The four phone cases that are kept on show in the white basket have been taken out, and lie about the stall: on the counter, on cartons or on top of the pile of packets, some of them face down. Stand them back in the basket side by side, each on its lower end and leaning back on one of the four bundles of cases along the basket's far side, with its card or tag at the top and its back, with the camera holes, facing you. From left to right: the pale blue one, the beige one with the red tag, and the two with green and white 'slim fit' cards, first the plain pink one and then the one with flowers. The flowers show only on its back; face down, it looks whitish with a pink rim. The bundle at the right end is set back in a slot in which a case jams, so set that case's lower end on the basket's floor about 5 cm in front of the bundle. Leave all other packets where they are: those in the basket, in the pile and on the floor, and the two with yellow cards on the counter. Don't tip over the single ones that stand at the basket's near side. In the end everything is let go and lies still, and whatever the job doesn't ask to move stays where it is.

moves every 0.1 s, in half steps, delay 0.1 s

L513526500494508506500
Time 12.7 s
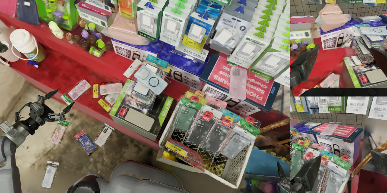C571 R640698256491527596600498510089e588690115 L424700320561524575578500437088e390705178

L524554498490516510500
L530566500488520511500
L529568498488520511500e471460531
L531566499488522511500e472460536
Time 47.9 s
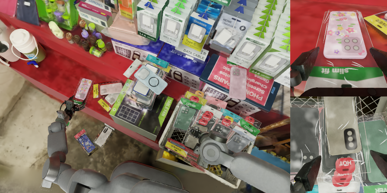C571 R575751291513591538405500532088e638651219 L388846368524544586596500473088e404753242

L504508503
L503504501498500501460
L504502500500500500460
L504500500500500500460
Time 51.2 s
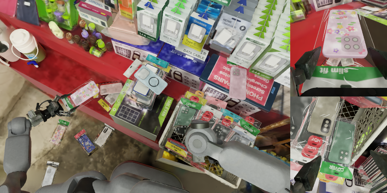C571 R555730294509594534401511495088e623631226 L408772338577533555554514417082e379719214

R491490500499492498500e489488497 L539444472507518505490
R488490499499492498500e487486498 L540444469507518505490
R492492502 L543446470507518508490
R491492500499496498500 L546446471508518507490
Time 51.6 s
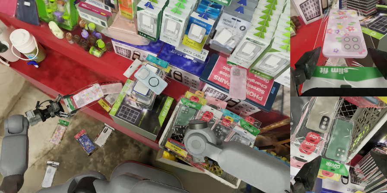C571 R553728294508594534401512491088e622629226 L416762332581534547543520412082e378715211

R491492500499494498500 L548446472508518507490e492468489
R491492500502494499500 L547450470507518508490e491464491
R493492499 L553452471507520508490
R493494499502494499500 L555450472508522507490
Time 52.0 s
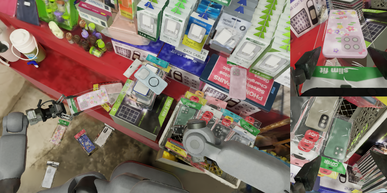C571 R552727294508594534401512488088e621629226 L424753327585536540532525409082e377711209

R493494499499494498500 L555454472509522509490
R492494498499494498500 L556456474510520510490e490468503
R491492500 L559458475507520510490e489462506
R493494499502496499500 L564460475507522510490
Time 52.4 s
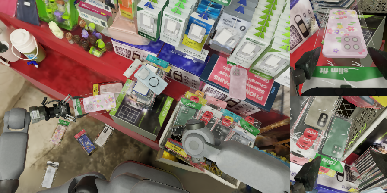C571 R550725294507593535402513485088e621628226 L436743322587540528515533407082e376707209

R493494499502494499500 L565462476507522510490
R493494499 L565466476508522511490
R493494499499496498500 L567468477508522511490e489470522
R495496498 L567470477508522511490e489466526
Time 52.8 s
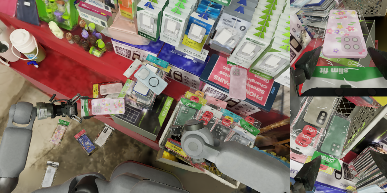C571 R549724294507593536403514482088e620627226 L448737318587546518499538408082e375703213

R496496500500496500500 L570474478508522511490
R496496500 L568474479508522511490
R494494501502496499500 L569476481507522512490
R493494499 L571476484508522514490
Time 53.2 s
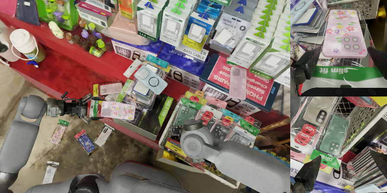C571 R549723294507593536403514480088e620627226 L460732314585551509484542411082e373699219

R495496498502496499500 L573480483509522513490
R495496498499496498500 L573480483508522511490
R495496498 L572484486507522512490e499466569
R496496500500496500500e503506505 L573486488508522514490
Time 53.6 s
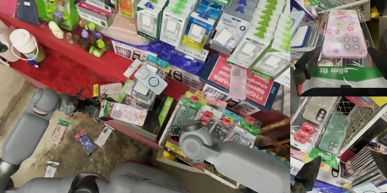C571 R548722294507593537404515479088e619627226 L474729312581559499467544416082e372695231

R496496500e506508503 L570490487508522514490
R496498497500496500500 L570490487507522512490
R496498497 L572492491507522512490
R497498499 L572492491506522515490
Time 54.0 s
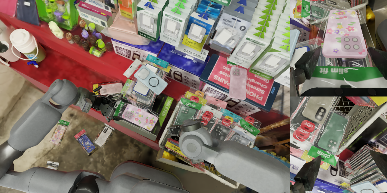C571 R547721295506593537404516477088e620627226 L488727310574567490451543425082e374688248

R496498500502498499500 L572494491506522515490
R495498498 L571494493507522512490
R496498497499496498500 L569496497505520513490
R496498497 L570496499505520513490
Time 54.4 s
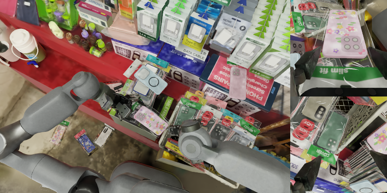C571 R546721295506592538404516476088e619627227 L503726307564574482435540435082e381679268

R496498500 L568498500505520513490
R496498500502498499500 L566498501505518513490
R497498499 L566498501503518514490
R497498499 L565498499503520514490
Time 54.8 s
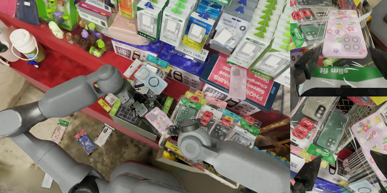C571 R546720295506592538405517474088e619627227 L517726307553581476423534446082e395671286

R497498499500496500500 L564500500503520514490
R496498497 L562500501503518514490
R496498497 L558500503502516512490
R496498497 L551498502500514509490e577456533
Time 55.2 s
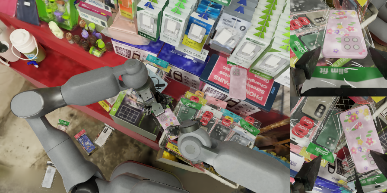C571 R545720295506592538405517473088e619627227 L531727306539587470412526460082e413662299

L529498503500508504490e545462512
R497498499 L522500506503506505490
R497498499499498498500 L526500502501506506490
L521500498500506504490
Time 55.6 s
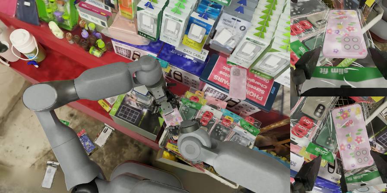C571 R545719295505592538405517473088e619627226 L536727307534589469409523465082e422657303

L516500500499504503490
L518500499499506503490e532470501
R499500498502498499500 L519500497499506503490e534466500
R497498499 L512500505502502504490
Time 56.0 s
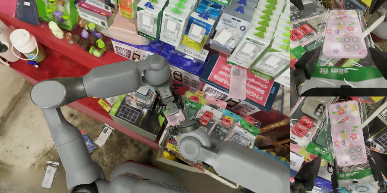C571 R545719295506592538405517472088e619626227 L540727306531589467407520469082e429654305

L513500502500502504490
L511500499
L511500499499504503490
R498498501500498500500 L511500499e524474494
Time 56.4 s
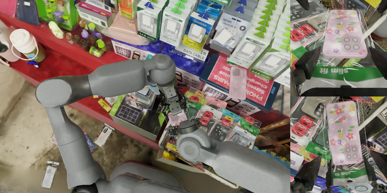C571 R545719295506592539406518472088e619626227 L542727307528590467406518470082e434651305

L512500496e523468492
L504500503
hold
hold
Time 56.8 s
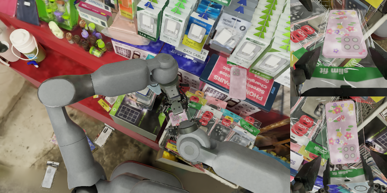C571 R545719295506592539406518471088e619626227 L543728306527590467406518471082e436647304

hold
hold
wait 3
R502518512
R504536525498500501500
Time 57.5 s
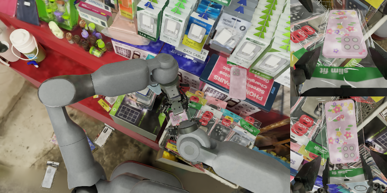C571 R544719296505592540406518471088e619627228 L543728306527590467406518471082e437647304

R505534513
R503530510
R501528515
R502524508
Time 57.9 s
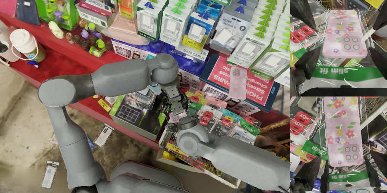C571 R545725300505592539406517471088e619629232 L543728306527590467406518471082e437647304

R501520506
R500518509
R500516504
R501512502
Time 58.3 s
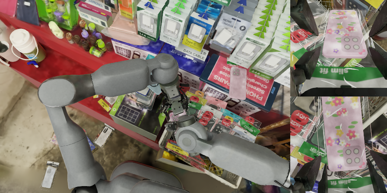C571 R545728301505592539406517471088e619631234 L543728306527590467406518471082e437647304

R502510504
R502512504
R500514504
R501514506
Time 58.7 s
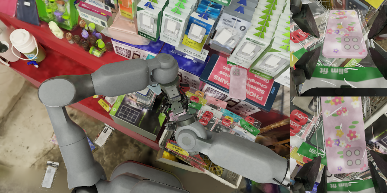C571 R545729302505592539406517471088e619631236 L543728306527590467406518471082e437647304

R501514506
R502510504
R501508502
R501506502500502500460
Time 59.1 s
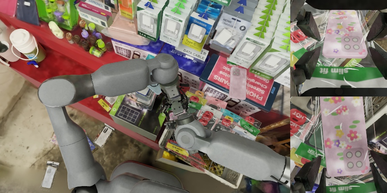C571 R545731303505592539406517471088e619632237 L543728306527590467406518471082e437647304

R502504499500502500460
R504502498499500498460
R504502498499500498460
R504502498499500498460
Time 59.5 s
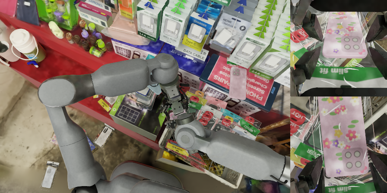C571 R545731303505592539406517471082e618632237 L543728306527590467406518471082e437647304

R504502498
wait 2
L498500501501502502514
L498500501501502502508
L498500501500500500507
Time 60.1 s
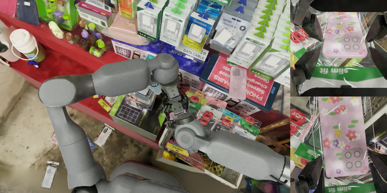C571 R545732303505592538406518471082e618632237 L543728306526590467406517472086e437647304

hold
hold
hold
hold
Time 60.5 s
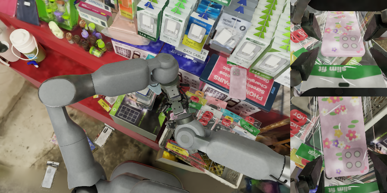C571 R545732303506592538406518471082e618632237 L543727306527590467406517472088e437647304

L500484496
L496470493
R526500497507514508490 L495450491
R553502494511530512490 L495442491e496460475
R570506487512534514490 L490448503502498499500e492460473
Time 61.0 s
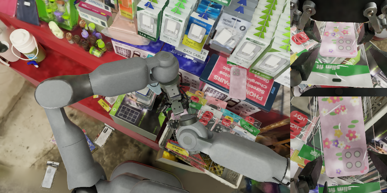C571 R550732303505591542403514482082e623635233 L542719304527590466406518472088e435644302

R569506485510532515490 L484462520504494500500
R570506483510532515490 L481472524504492498500
R570506483509530513490 L482474526504490498500
R569508481507528512490 L479482532503490501500e489478479
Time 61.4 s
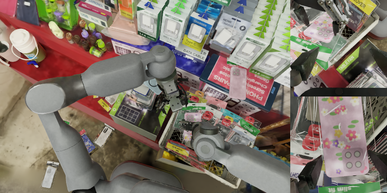C571 R562733301506588547400506502082e633641221 L539713307529591469407519469088e433639298

R569508481507526512490 L477490537501490502500e496474480
R568510479507524512490 L478496544504490503500
R567512477507524512490 L480498543505490504500
R566512476504524512490 L480498543503488505500
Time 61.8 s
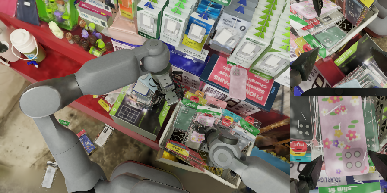C571 R577734297508586550402498520082e641653206 L535711314529592472409518464088e431636295

R564514472504522512490 L478500544503488505500
R563514473503518510490 L478502544506486506500e509476484
R561518469500518509490 L478502544504486507500e512468480
R561518469500516509490 L480502543505486509500
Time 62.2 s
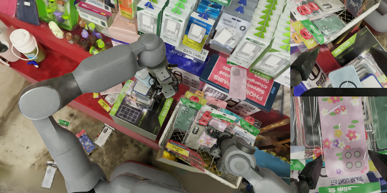C571 R590737292510586551406491533082e646669189 L530712322527593477411515456088e431634293

R557518467499514507490 L480504543506484511500
R556520465499514507490 L481504540506486511500
R554522466498512505490 L484504538506486511500
R553526463497510504490 L484504534506484511500e528472485
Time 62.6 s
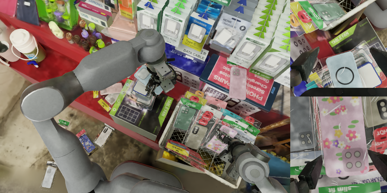C571 R604741284512587549411488543082e644688174 L526713331522596483416510447088e435630291

R550528462496508502490 L487502530506486511500e532466480
R547532461494506501490 L487500530506486511500
R547536461490504499490e476526456 L488502529506484511500
R539542463485498494490e490492473 L490502524506486511500
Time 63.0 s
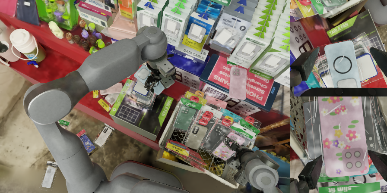C571 R612747277513588545412490546082e640700165 L524713335517598488420506440088e440626289

R532548462479494491490 L493500520506488511500
R516550475485494492490 L493500520506488511500e533478485
R505546488493496495490 L492502518505488509500e534476484
R493532492 L494500515503492505500
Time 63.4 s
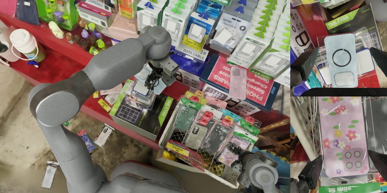C571 R618755272518591537410499544082e639698161 L522714339511599492425503434088e445623288

R493528492e501478497 L496500514503492505500
R497528495e502476495 L498500513504492507500
R497522490 L498500508503494505500
R496518493 L496498509503494505500
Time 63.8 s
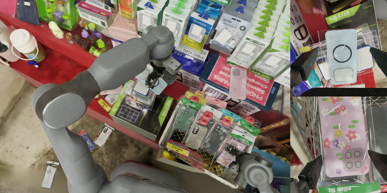C571 R617762271517592536410500544082e639696160 L521714341507600495429501430088e449621286

R497516499 L496498509503492505500
R496516497 L498500508503494505500
R498514496 L497500506503496505500
R498514496 L497500506503494505500
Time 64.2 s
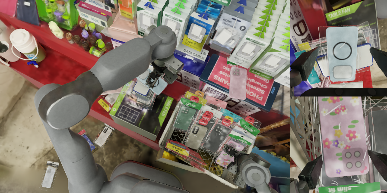C571 R617764271517592536410500543082e639695160 L521714342504600496432500427088e450621286

R498512496e503482501 L498498508502494504500
R498512496e504480503 L498498508502496504500
R498512496 L496500509503494505500
R499510498 L497502506502496504500
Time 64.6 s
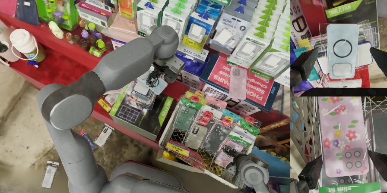C571 R617766270517592536410500544082e639693160 L520714343501600498435499424088e452620286

R497504499 L497500504
hold
hold
hold
R498500501498500501514 L498522501506500499500
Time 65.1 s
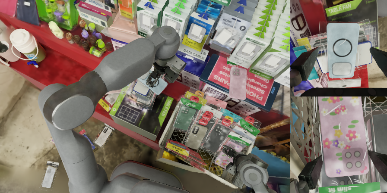C571 R617767270517592536410500544082e639693160 L520714343500600498435499424088e452620286

R498500501498500501508 L496546497511500494500
R503490501500500500507 L494552489
R503482501 L494544489
R501470502 L501534497
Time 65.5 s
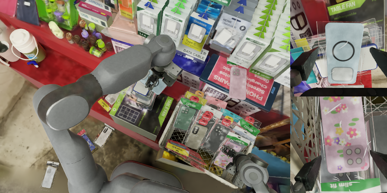C571 R616766270517592535410500544088e639692160 L520721343503600503435505424088e450620286

R501464502 L499528498
R502472504 L499516498e492514515
R500478504e500488500 L499512498e491514514
R499478503e503486501 L503510496
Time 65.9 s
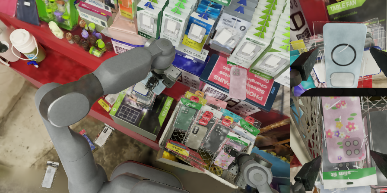C571 R617761270517592535410500544088e639693160 L519725344503600503435504424088e450622288

R500484500 L503508496
R500486500 L502508499
R497488499 L503510501
R498488501 L502510499
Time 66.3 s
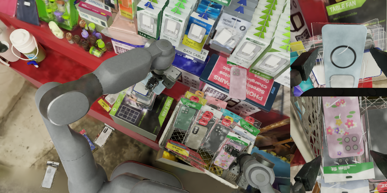C571 R617758270517592535410500544088e639692160 L519727343503600503435504424088e449623289

R499486503 L502512499
R499486503 L502514499e495514512
R499488503e501486502 L502512499e493514513
R501492502e500484500 L503508496
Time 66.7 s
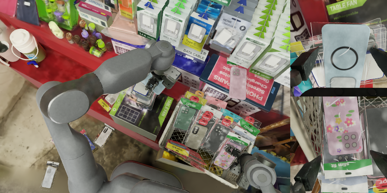C571 R617755270517592536410500544088e639691160 L520729344503600503435504424088e449624290

R499498498 L503504496500500500460
L501502497500500500460
L502502499500500500460
L502502499500500500460
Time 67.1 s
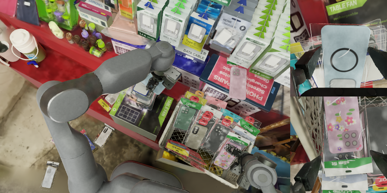C571 R617755270517592536410500544088e639690160 L520729344503600503435504424082e448625290

L502502499500500500460
hold
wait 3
R483484518501500506500 L500482500
R467470536500502513500 L500466500
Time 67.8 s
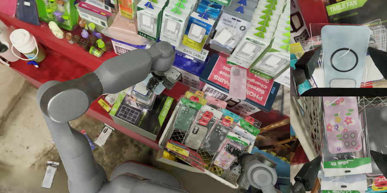C571 R615755270516592535410499544088e640689162 L520729343503600503435504424082e448625290

R466458550501502515500 L503446496503508501490
R466456550501502515500 L506436494507516501490
R467456548501504515500 L511454478511526503490
R468458547500504513500 L515476460512532505490
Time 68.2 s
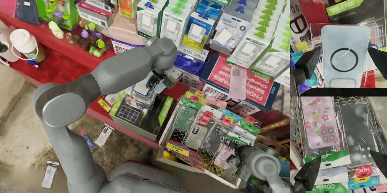C571 R606747279503594534412487545088e644686173 L521719342502600507428506431082e448621286

R469460544500504513500 L518494449510536510490
R466460543501504515500 L516500450511536512490
R466460541500506516500 L516504455513536511490
R466458541499506514500 L516506457511536512490
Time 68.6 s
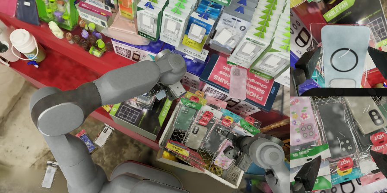C571 R599740286495594533415478548088e647683183 L524719333498599514414505449082e449618282

R466458541499508514500 L515508460511536512490e508494493
R466458541499508514500 L515510465511534512490e506498499
R465458540497508515500 L515510465508534511490
R464458538497508515500 L514512467509534513490
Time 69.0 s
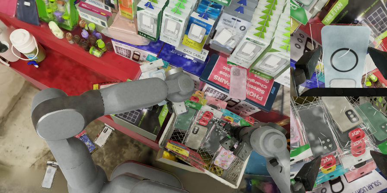C571 R591733293486594532421470553088e648678193 L527720326494597523404501473082e451616280

R464458538499508514500 L513510473511534512490
R463458536499508514500 L514508475511536512490e512500501
R463456536498508517500 L511508478512536514490e509504509
R463456536498510517500e493460533 L512510475510534515490
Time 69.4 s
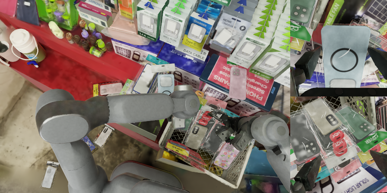C571 R582725299477592530428463558088e647674202 L531722321493594533400493498082e455615279

R463458536497512515500e489456531 L509510479509534516490
R467460531498510513500 L509508484509534513490
R469464531498508513500 L510506485511534512490e506508511
R470466528498510513500 L510506485510534515490e507512517
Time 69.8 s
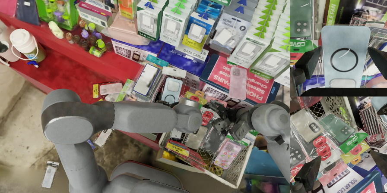C571 R573716306467590530438456565088e646667209 L534724317493590543405481524082e458615279

R473468526497508511500 L509510484508534514490
R477472521499506510500e490470515 L508508489509534513490
R490484515500504504500e492472502 L502506492505520509490
R495488512499506503500 L503504494506520511490e502510512
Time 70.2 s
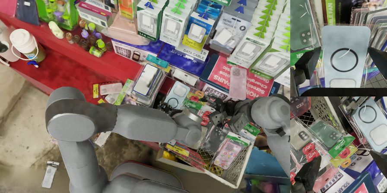C571 R568711310462588530443453567088e644664213 L535726315495587548413472541082e459616281

R488486511498506505500 L509502495508528511490e502512517
R491490509 L506506490504520507490
R493490508499502503500 L503504494505520509490
R493488508500504504500 L506502499507524510490
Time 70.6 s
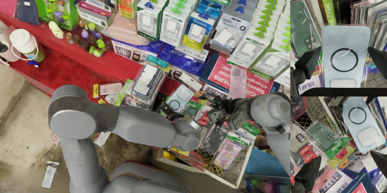C571 R566709311461587530446452570088e643661214 L537727314497585553423465553082e460618283

R494490510e494480497 L504504495507520508490
R495490507499502503500e494478497 L503504494505520509490e497512515
R497492506499502503500 L506504494507526512490e497516520
R499494507 L504504495505522509490
